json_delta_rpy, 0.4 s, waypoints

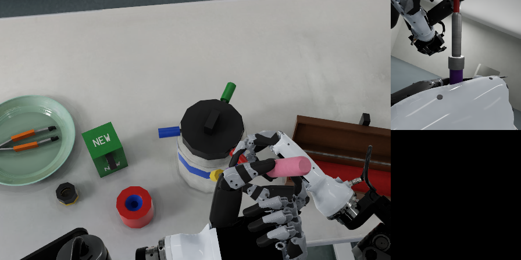R 342 -10 257, -18 95 25, 92 7 39, 17, tips -26 119 184, -32 163 205, -38 125 157, -59 130 148, -79 136 140. L 289 -49 390, 67 -44 59, -29 -90 -34, 18, tips 10 118 196, 12 172 202, 23 127 151, 45 133 145, 66 138 140. Camera 82 64 888, 47 -4 -88, -8 -100 0

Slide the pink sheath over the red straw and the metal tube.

{"right": {"position": {"x": 0.0, "y": 0.0, "z": 0.1}, "rotation": {"roll": 0.0, "pitch": 0.1, "yaw": 0.1}, "grip": 0.00, "thumb": {"thumb_x": -0.1, "thumb_y": -0.4, "thumb_z": 0.2}, "index": {"index_x": 0.0, "index_y": 0.1, "index_z": 0.0}}, "left": {"position": {"x": 2.8, "y": 1.5, "z": -8.3}, "rotation": {"roll": 0.2, "pitch": 0.1, "yaw": 0.0}, "grip": 0.00, "index": {"index_x": 0.0, "index_y": -0.2, "index_z": 0.0}}}
